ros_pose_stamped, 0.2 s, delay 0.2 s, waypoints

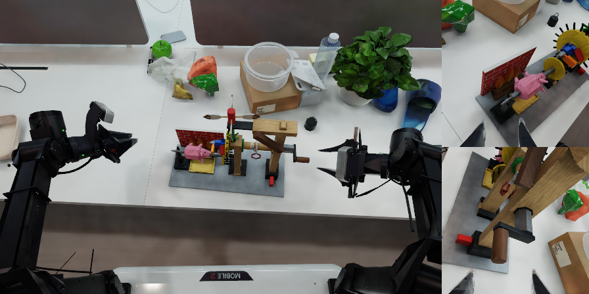R 298 -251 199, 37 82 -43, 85 -11 51, 41. L 352 236 244, 49 -71 -51, -70 -66 26, 25. Camera -20 -14 863, 48 3 -88, -2 -100 -4
right_pose: {position: {x: 0.2978, y: -0.2512, z: 0.1986}, orientation: {x: -0.542, y: -0.650, z: -0.512, w: 0.145}}
right_gripper: {position: 0.0406}
left_pose: {position: {x: 0.3518, y: 0.2360, z: 0.2444}, orientation: {x: 0.820, y: -0.283, z: 0.398, w: 0.297}}
left_gripper: {position: 0.0247}

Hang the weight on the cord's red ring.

right_pose: {position: {x: 0.2950, y: -0.2570, z: 0.1997}, orientation: {x: -0.542, y: -0.650, z: -0.511, w: 0.151}}
right_gripper: {position: 0.0424}
left_pose: {position: {x: 0.3512, y: 0.2362, z: 0.2445}, orientation: {x: 0.821, y: -0.282, z: 0.396, w: 0.298}}
left_gripper: {position: 0.0261}
